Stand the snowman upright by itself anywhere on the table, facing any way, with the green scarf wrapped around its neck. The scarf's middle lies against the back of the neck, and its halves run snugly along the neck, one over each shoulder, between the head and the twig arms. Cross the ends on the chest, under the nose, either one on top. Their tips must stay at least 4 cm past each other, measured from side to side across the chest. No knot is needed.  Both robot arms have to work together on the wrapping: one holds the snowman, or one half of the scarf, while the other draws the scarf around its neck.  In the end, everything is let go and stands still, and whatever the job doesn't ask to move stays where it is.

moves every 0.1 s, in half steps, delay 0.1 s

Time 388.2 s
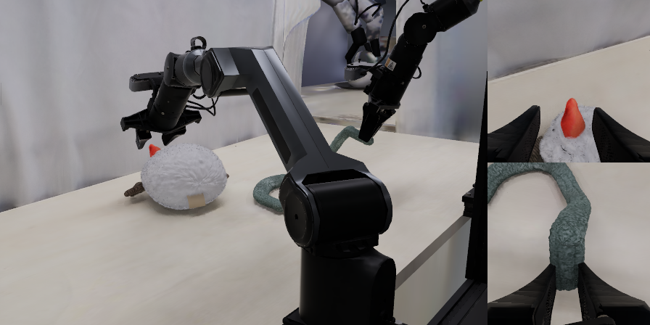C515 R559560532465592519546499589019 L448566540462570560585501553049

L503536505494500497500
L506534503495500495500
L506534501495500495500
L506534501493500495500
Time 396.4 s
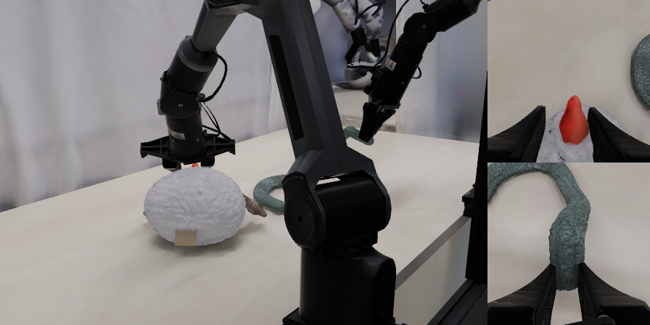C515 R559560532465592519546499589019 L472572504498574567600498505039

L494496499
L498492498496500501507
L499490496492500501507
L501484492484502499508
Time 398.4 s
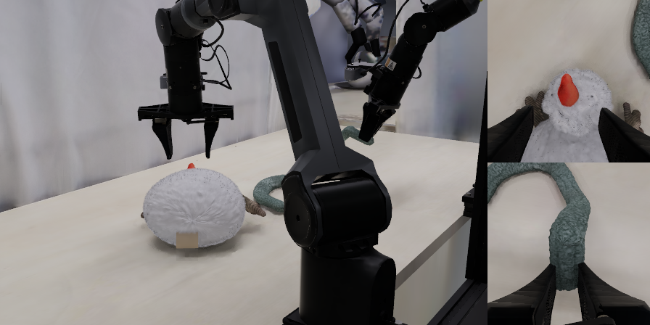C515 R559560532465592519546499589019 L473562496501597522600499499061

hold
hold
hold
hold
L499520508494498499487
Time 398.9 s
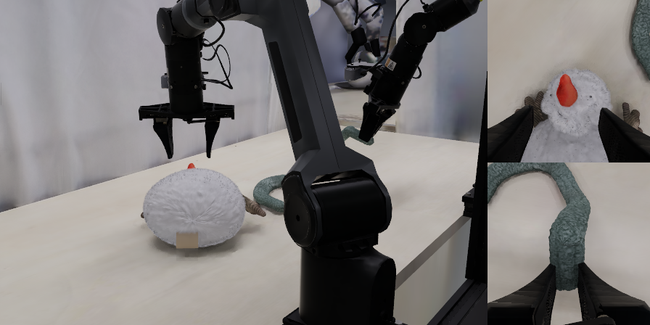C515 R559560532465592519546499589019 L473562496501598522600499499061

L500536512490498500487
L500540510490498500493
L501538506490500500500
L499530506492500499500
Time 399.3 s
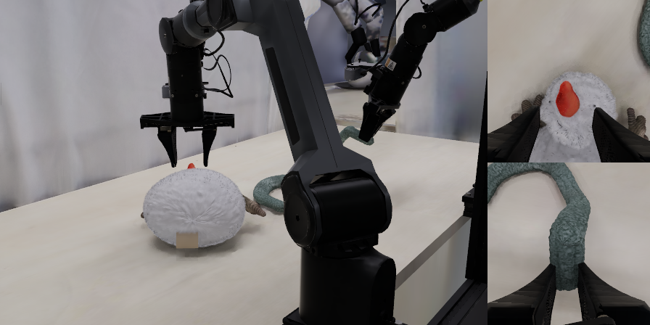C515 R559560532465592519546499589019 L473567498501598518600499499050

L499524506492500499500
L499520504
L502518502496500501495
L502516502496500501495
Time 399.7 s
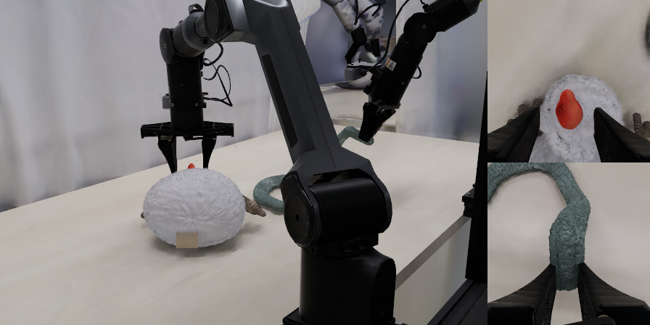C515 R559560532465592519546499589019 L473571499501599514600499499049

L500518502
L500518500
L500518498496500499500
L500518498
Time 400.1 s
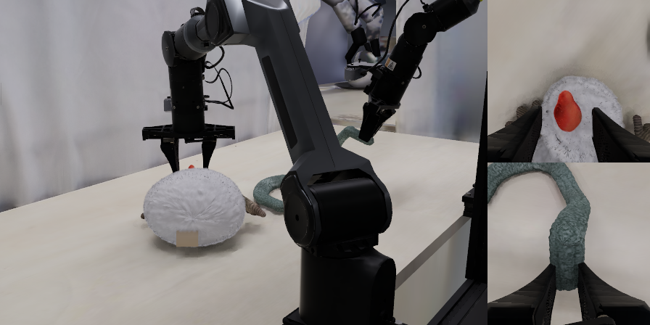C515 R559560532465592519546499589019 L473572500501599513600499500046

L501518496
L501516496
L501514496496500499460
L501514494494500499460
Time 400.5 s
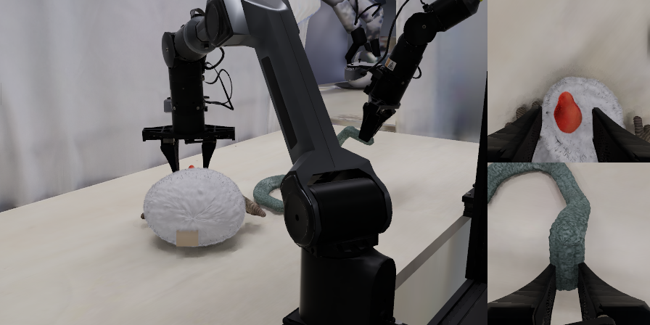C515 R559560532465592519546499589019 L473572500501599513600499500038

L499514494494500499470
L499514494496500499484
L499512494496500499484
L499512494496500499484
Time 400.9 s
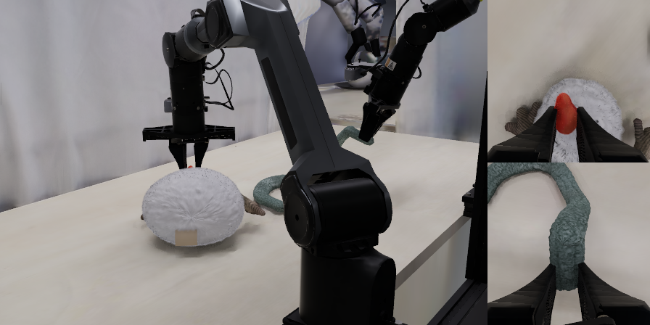C515 R559560532465592519546499589019 L473573500501599513600499500017

L501512494
L501512494
L501510494
L501510496
L501508496
L501508496
L501508496
L501508496
L501492496502502500490
L501476496506502499490
L501466496508502499490
L502458498510502500490
L502456500510500500490
L499452504512500500490
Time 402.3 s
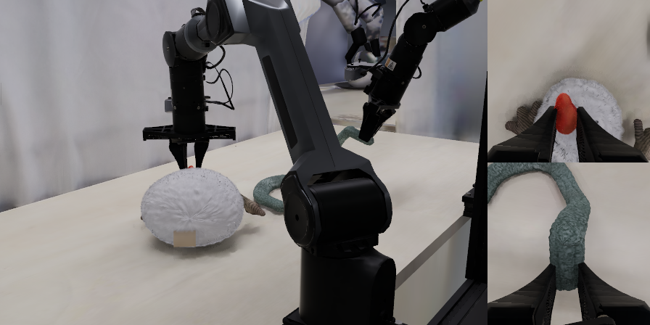C515 R559560532465592519546499589019 L473572499501599513600499499017

L501454508512500500490
L500456510512500500490
L500456512512500500490
L500456510512498500490
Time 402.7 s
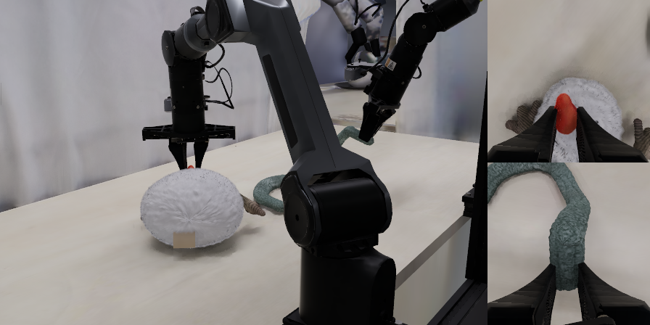C515 R559560532465592519546499589019 L473572498501599513600499499017

L500456510512498500490
L500456512512498500490
L500464510510500502490
L499476508506500501490
L497486506
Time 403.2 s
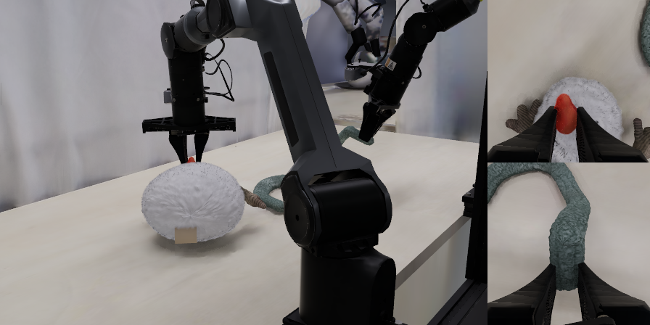C515 R559560532465592519546499589019 L473568499501599516600499499017

L497492504
L498496502
hold
hold
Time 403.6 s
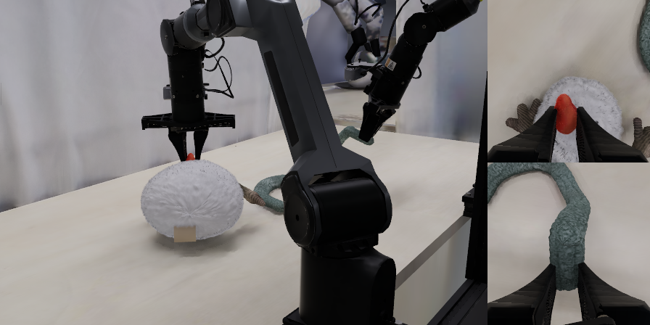C515 R559560532465592519546499589019 L473567500501598517600499500017

hold
hold
hold
hold
hold
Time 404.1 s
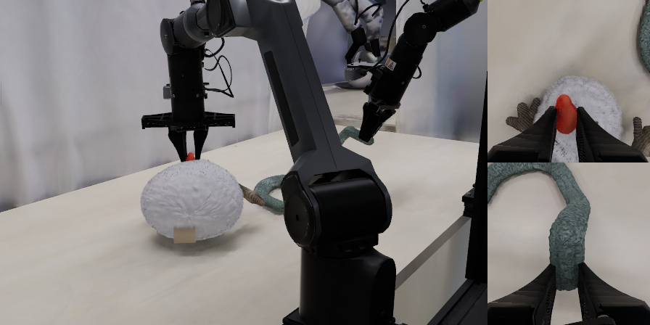C515 R559560532465592519546499589019 L473566500501598517600499499017

hold
hold
hold
hold
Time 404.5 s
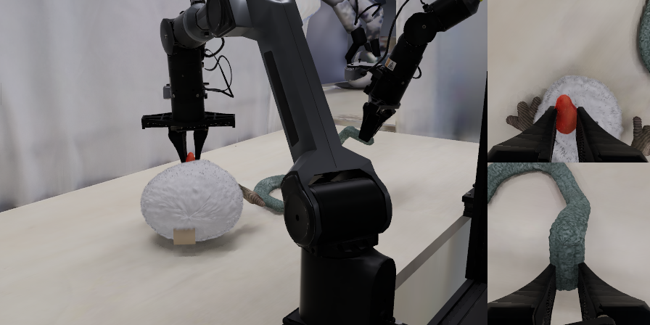C515 R559560532465592519546499589019 L473566500501598517600499499017

hold
hold
hold
hold
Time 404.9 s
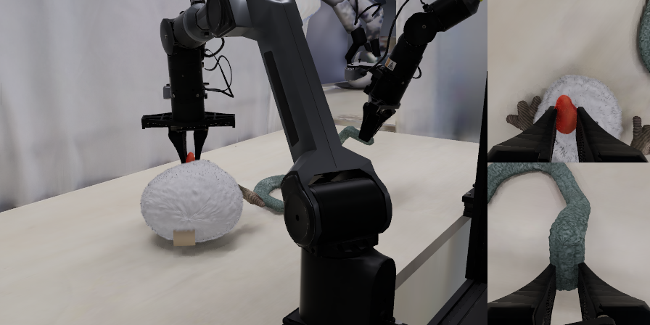C515 R559560532465592519546499589019 L473566500501598517600499499017

hold
hold
hold
hold
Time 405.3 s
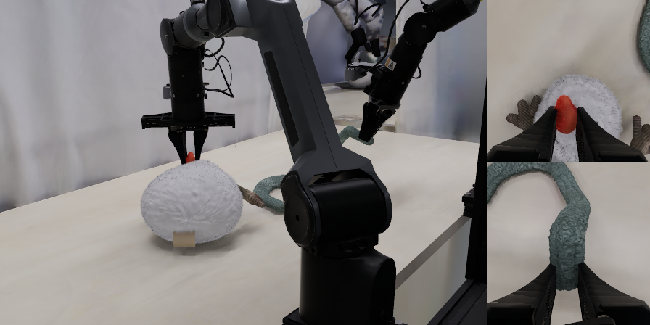C515 R559560532465592519546499589019 L473566500501598517600499499017

hold
hold
hold
hold
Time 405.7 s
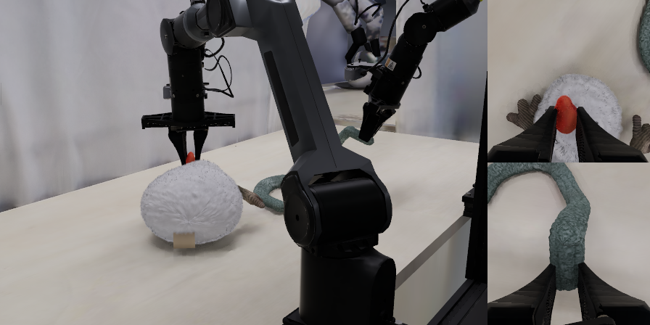C515 R559560532465592519546499589019 L473566500501598517600499499017

hold
hold
hold
hold
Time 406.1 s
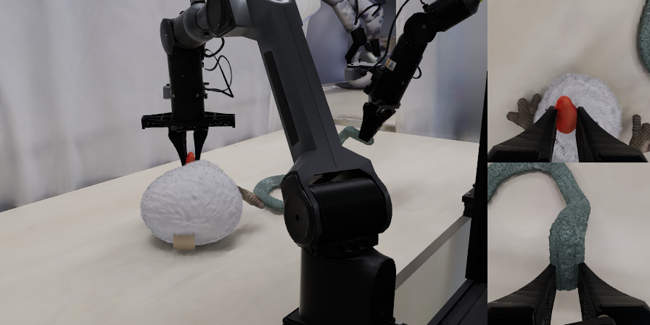C515 R559560532465592519546499589019 L473566500501598517600499499017

hold
hold
hold
L500472502512496502490
L499442504522492502490
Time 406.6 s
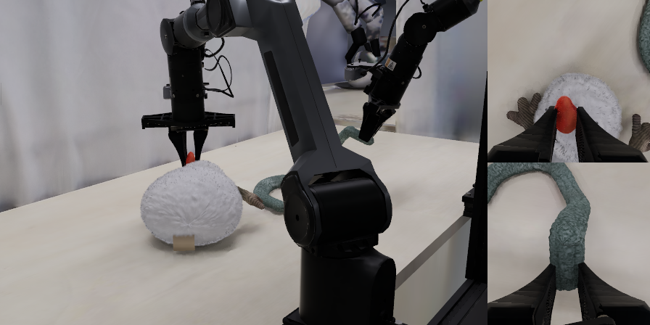C515 R559560532465592519546499589019 L473566499501598518600499499017

L499420504530490501490
L496410510534488502490
L499420518536488502490
L502432525536488504490
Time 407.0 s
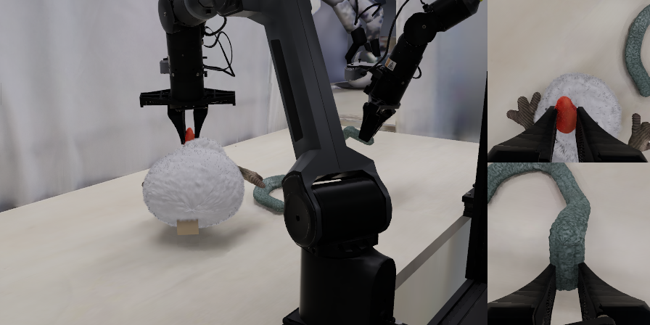C515 R559560532465592519546499589019 L473554500499595532600499504017

L506446538540488505490
L508454548541488507490
L507456552545488508490
L511452555547486510490
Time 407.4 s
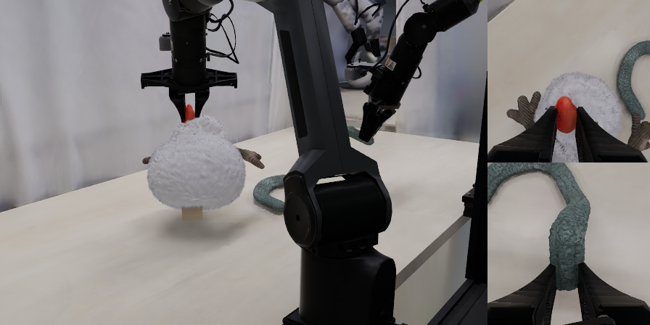C515 R559560532465592519546499589019 L473546505494587549599501510017

L511444553547486510490
L510438548547486510490
L507432542549484511490
L504428535549482509490
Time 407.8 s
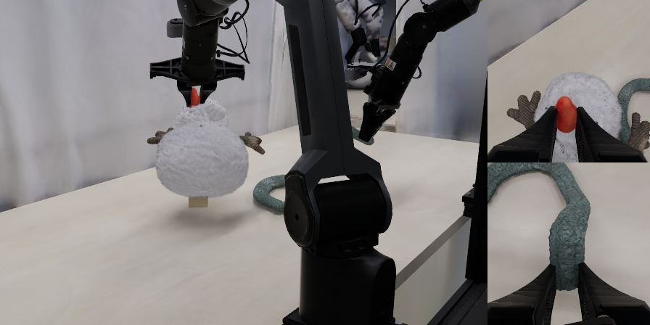C515 R559560532465592519546499589019 L474539512486573567599504517017

L501428527549480509490
L499428520549480509490
L496430511547480510490
L493434507545478510490
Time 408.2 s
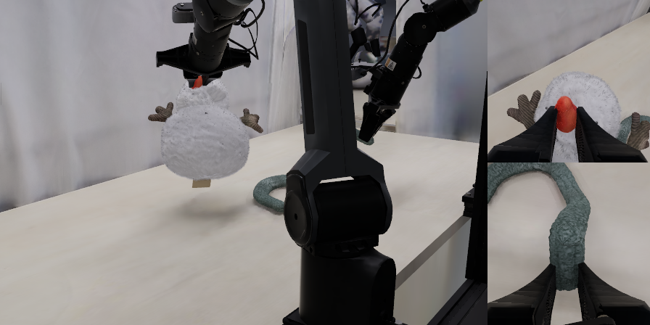C515 R559560532465592519546499589019 L475530516476555580596503527016

L490442500543478511490
L489448494541476511490
L486458487539476511490
L485466483537476510490
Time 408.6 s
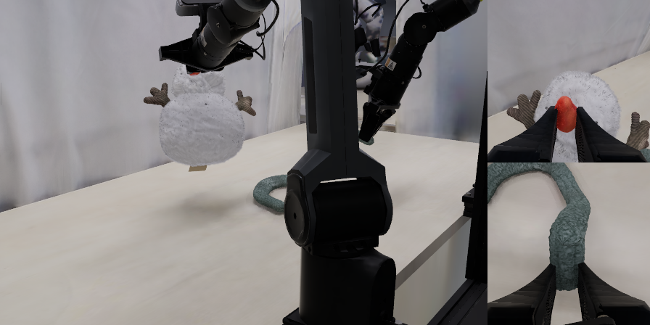C515 R559560532465592519546499589019 L474525516465538586593502538016

L483476481533476510490
L484482477531476509490
L484488475527476509490
L484494475525478510490
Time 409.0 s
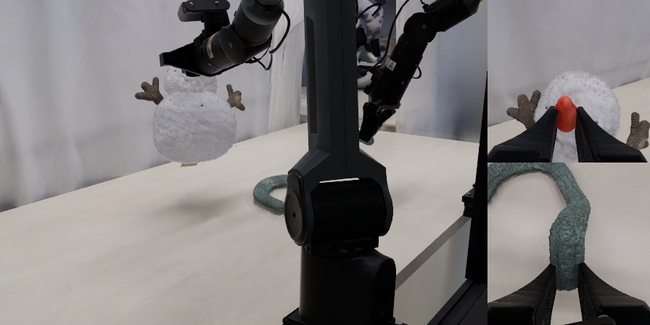C515 R559560532465592519546499589019 L472524513453525585588501548016

L484500475521480510490
L486506477517482509490
L491508482513486508490
L495506485511488508490
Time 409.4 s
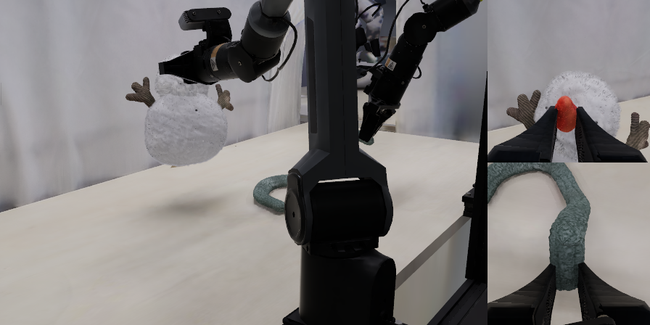C515 R559560532465592519546499589019 L469525509444516581582500557016

L495504485511490508490
L495502485509490506490
L496502487509492506490
L496502487509492506490
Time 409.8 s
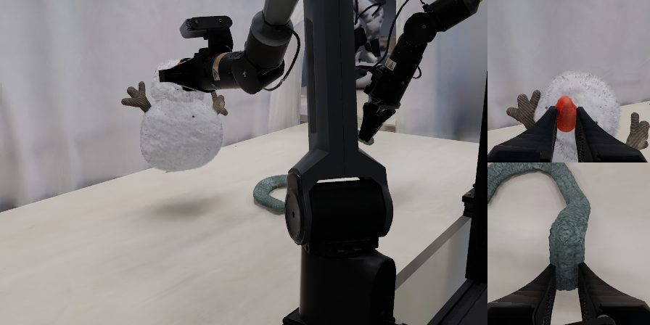C515 R559560532465592519546499589019 L468528507440513579580501560016

L496502487509492508490
L497498491507494505490
L499496494507496505490
L501492496507496505490
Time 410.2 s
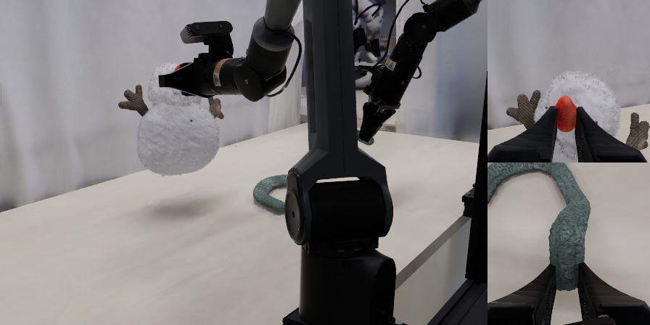C515 R559560532465592519546499589019 L468529506438512577578501563016

L503492496507496505490
L502492498506498503490
L502492498506498503490
L500494498
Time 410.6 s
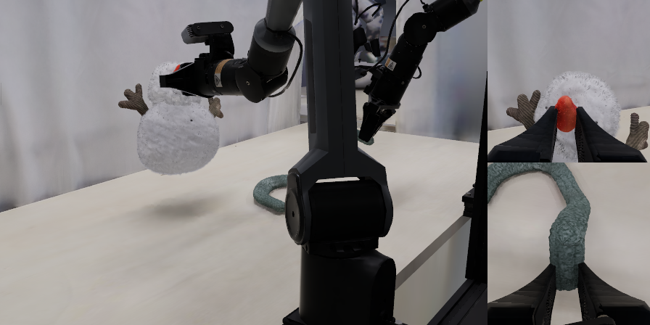C515 R559560532465592519546499589019 L468529506437510577577501563016

L500496498
hold
hold
hold
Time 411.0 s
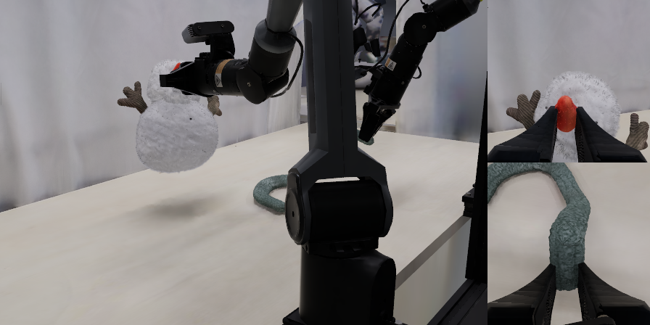C515 R559560532465592519546499589019 L468528505436508577577500564016

hold
L500520500
L500538502
L500554502
L500560502
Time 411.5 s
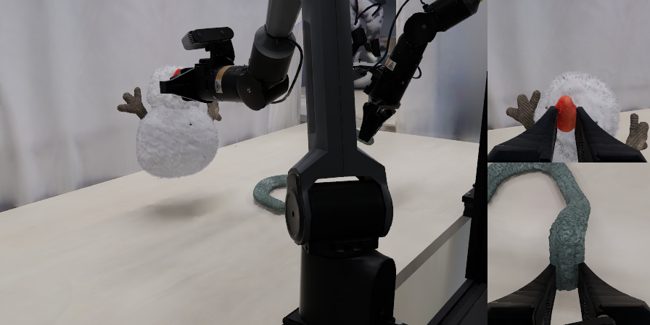C515 R559560532465592519546499589019 L467532505436509576577500564016

L500556502
L500550502
L498540502
L498536502
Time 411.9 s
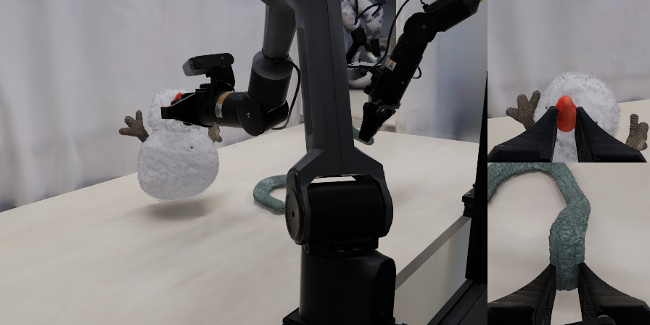C515 R559560532465592519546499589019 L468542505436509576577500564016

L498528502
L498522500
L498516500
L496512499
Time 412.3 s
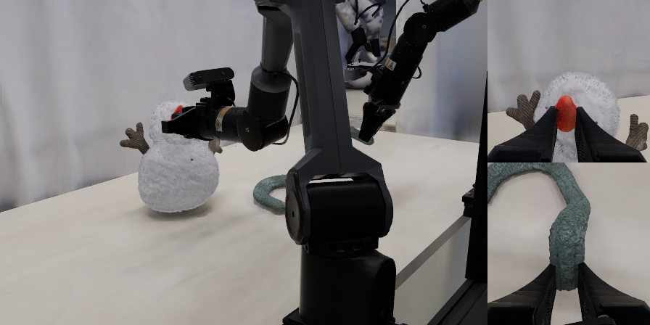C515 R559560532465592519546499589019 L468547506436509576577500564016

L498514500
L498514500
L498514498
L498514498
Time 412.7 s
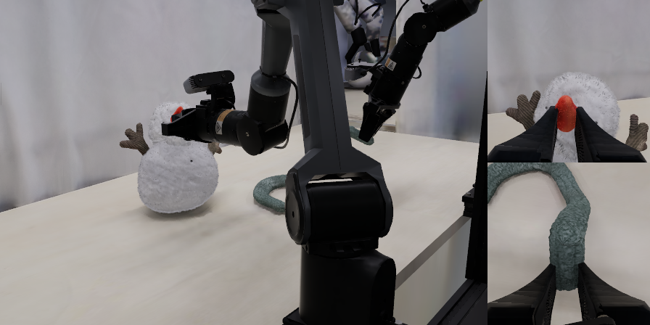C515 R559560532465592519546499589019 L467547506436507577577500564016

L498512498
L498512498
L498512498496500499518
L498512498496500499518
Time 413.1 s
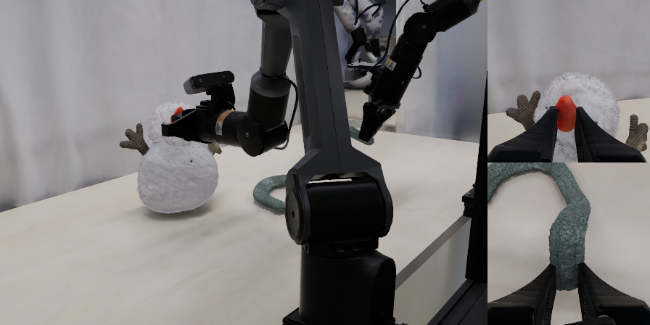C515 R559560532465592519546499589019 L467547506436506577577499564017

L498512498496500499514
L498512498
L500512500
L500510500
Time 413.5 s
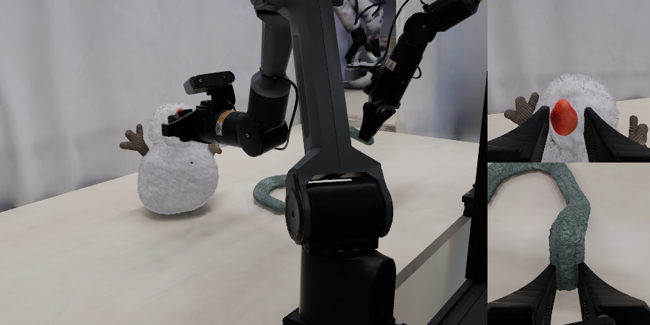C515 R559560532465592519546499589019 L468548506436506577577500564032

L500508500
L510508490496502499500
L520508479
L526506470496506499507
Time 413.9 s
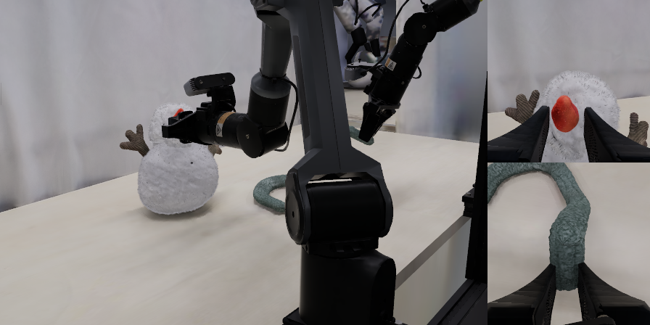C515 R559560532465592519546499589019 L468549505436508577577501564032

L528496466500506500507
L534480465501506496507
L539474462499508494505
L544472457492510488509
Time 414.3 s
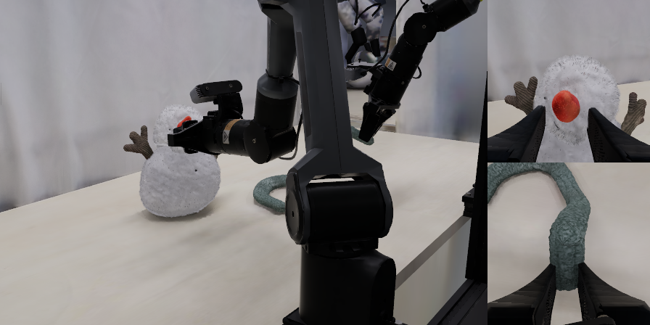C515 R559560532465592519546499589019 L472552498439513578579503561040

L542480455484510485508
L537486464484508487500
L532490469484508487508
L527492472488506490507
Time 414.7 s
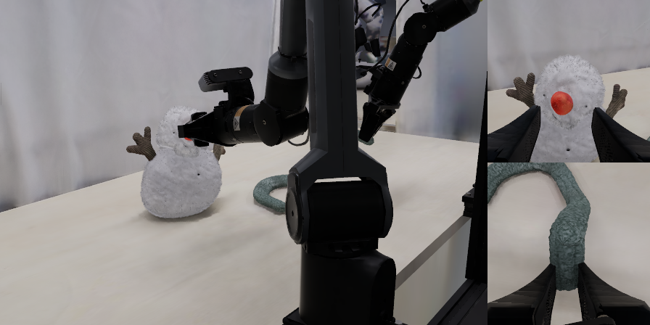C515 R559560532465592519546499589019 L479549492445523580582502557050

L523492475488504490500
L520492479491504492500
L515490482493502493500
L512490488495502495500
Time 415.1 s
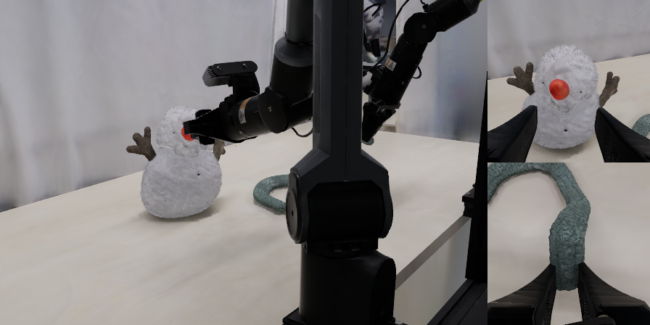C515 R559560532465592519546499589019 L482549488448531580584501554055

L512490490497502495500
L512490488495502495500
L513490486495502493500
L512492490497502495500
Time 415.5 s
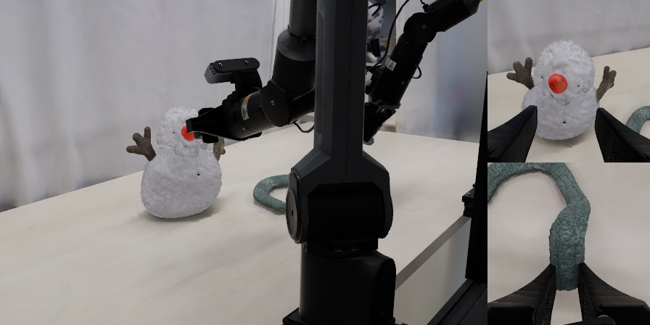C515 R559560532465592519546499589019 L484548486450535579585501553055

L507492493
L505492497
L502490498
L502490498
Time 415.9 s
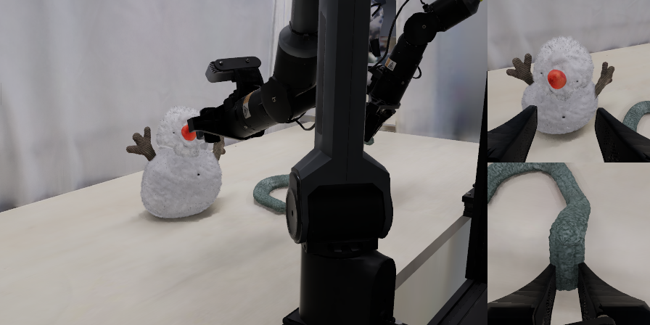C515 R559560532465592519546499589019 L485548485451537579585501552055

L502490498
L502492500
L502496500
hold
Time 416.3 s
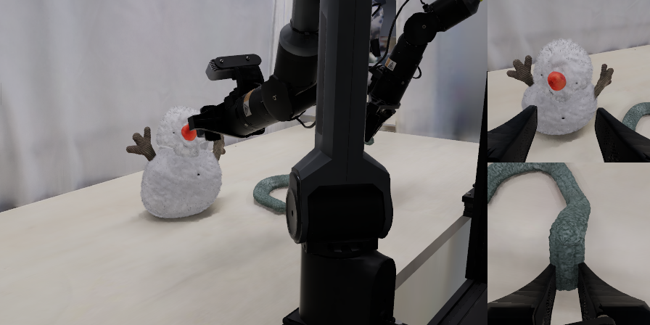C515 R559560532465592519546499589019 L485547485451537579585501552055

hold
hold
L518508523496508489500
L537518545491514480500
L543520554492516478500
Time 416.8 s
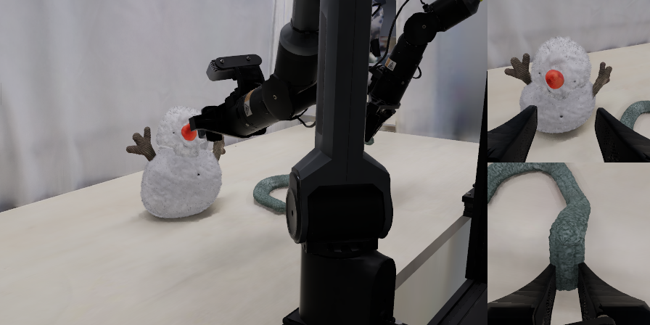C515 R559560532465592519546499589019 L487548486453539579586499551055

L552528562488518476500
L556534563486520473500
L549530555488518476500
L552534554484518475500
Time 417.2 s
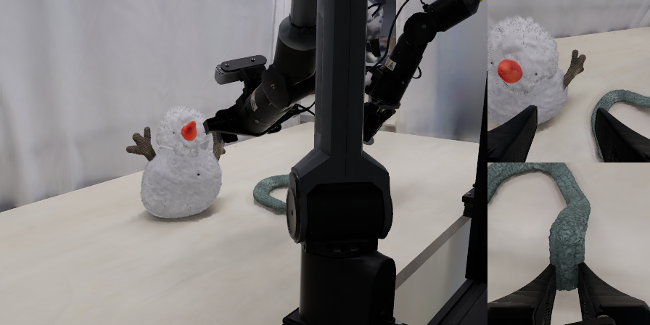C515 R559560532465592519546499589019 L495552495467550580590490543055

L556536554480518474500
L547530545481514479500
L552536539475514479500
L556542540472514477500
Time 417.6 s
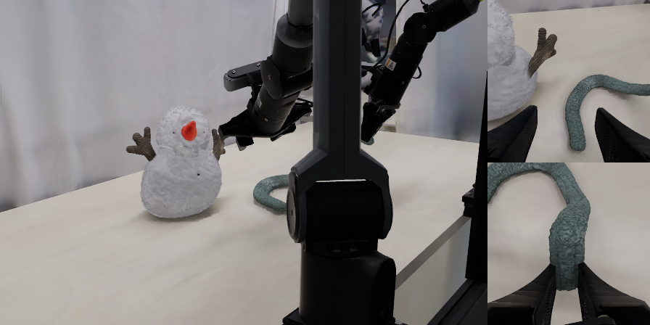C515 R559560532465592519546499589019 L503557502482561577591481536055

L559550537464514475500
L558552530459512477500
L546554518454506482500
L537552510453504488500
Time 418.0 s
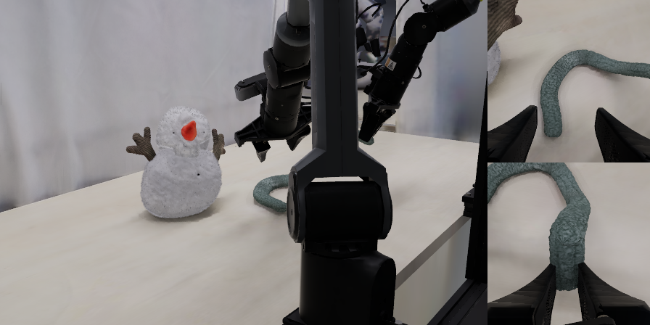C515 R559560532465592519546499589019 L513564508497576565591475533055

L522536504467500492500
L513534498466496496500
L507534495464494498500
L503526496470494499500
